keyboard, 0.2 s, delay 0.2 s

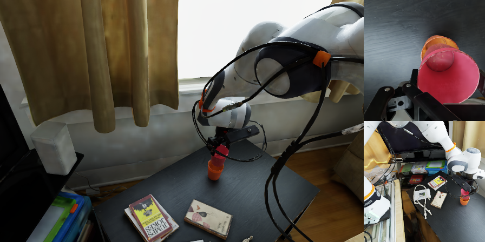R 214 700 717, 1 100 1, -88 1 -47, 77. Camera 872, 4 60 80, 100 -6 0

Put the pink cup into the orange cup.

> a1 f17 w1 x40
